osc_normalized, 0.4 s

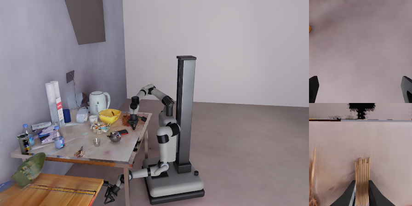R 328 -25 12, 1 0 -100, 33 94 0, 13. L 589 276 -406, 73 14 -67, -2 -98 -22, 89. Base. Camera 488 1582 825, -19 -92 -34, -98 20 0

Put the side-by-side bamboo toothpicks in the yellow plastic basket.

[0.020, -0.017, 0.222, 0.008, 0.033, 0.013, 0.77, 0.000, 0.000, 0.000, 0.000, 0.000, 0.000, -0.97, 0.000, 0.000, 0.000]
